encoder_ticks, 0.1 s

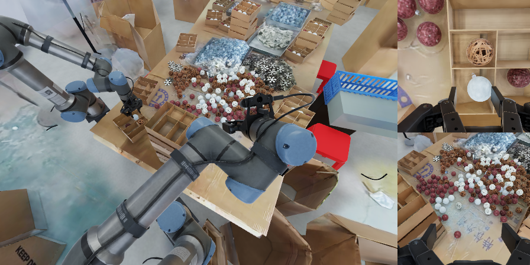R joints -87 -63 -108 -71 127 -48, 382 -431 466, 35 61 -71, 87 -50 0, 87. L joints -125 -79 -141 -50 90 50, 186 184 67, 0 0 -100, -100 -7 0, 50. Camera 34 -604 987, 34 38 -86, 75 -67 0
1054,1332,819,1243,3490,1497,87,624,1148,447,1477,3071,2619,50

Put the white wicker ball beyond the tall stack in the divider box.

1054,1332,819,1243,3490,1497,88,625,1189,481,1403,3071,2620,50
